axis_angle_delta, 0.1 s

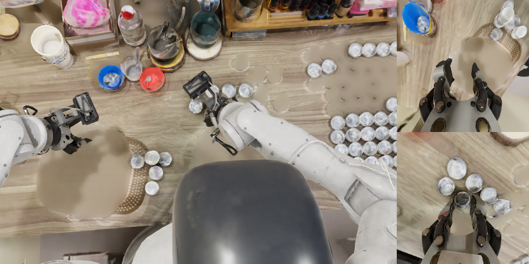R 411 -6 20, 34 25 -90, 61 -79 1, 37. L 337 324 103, 19 -41 -89, -91 -42 0, 42. Camera 139 39 1342, 16 0 -99, -1 -100 0

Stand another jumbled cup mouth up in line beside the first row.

right position: 0.1 0.2 -0.2; rotation: 0.30 -0.30 0.91 0.2; gripper: 3.6
left position: 0.0 0.0 0.0; rotation: -0.47 -0.35 -0.81 0.1; gripper: 4.2
